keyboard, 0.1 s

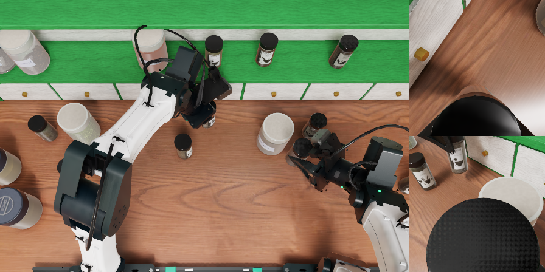R 219 760 248, -67 46 59, 66 1 75, 43. L 4 797 372, 41 89 21, 54 -5 -84, 43. Camera 906, 0 93 36, 100 0 0

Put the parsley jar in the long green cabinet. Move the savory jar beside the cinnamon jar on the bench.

R> d12 r3 w5 e2 x11 L> d10 f2 w1 x11
